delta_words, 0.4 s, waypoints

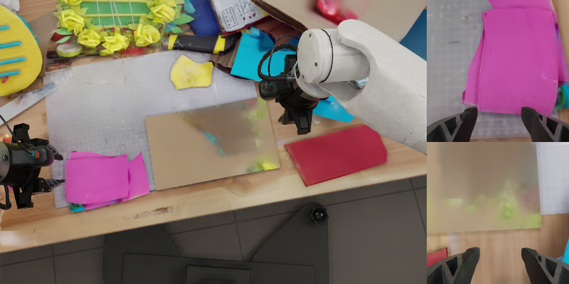R 132 840 263, -20 98 -3, -13 1 99, 40. L -309 841 144, 33 94 6, 13 2 -99, 40. Camera 893, -1 97 23, 100 1 0

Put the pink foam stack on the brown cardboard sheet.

R right 0 close 1 L left 19 up 1 near 27 tipnear 1 cw 1 tipright 2 close 1
